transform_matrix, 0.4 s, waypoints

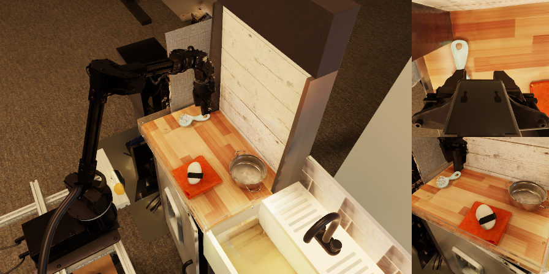R 368 133 82, 3 -2 -100, -11 -99 2, 36. Camera -3 -488 748, 35 57 -74, 85 -52 0
matrix: 0.993 -0.114 0.033 0.368 -0.113 -0.993 -0.021 0.133 0.035 0.017 -0.999 0.082; gripper: 0.036

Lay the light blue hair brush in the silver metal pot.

matrix: 0.988 -0.157 0.006 0.362 -0.157 -0.988 0.003 0.166 0.006 -0.004 -1.000 0.047
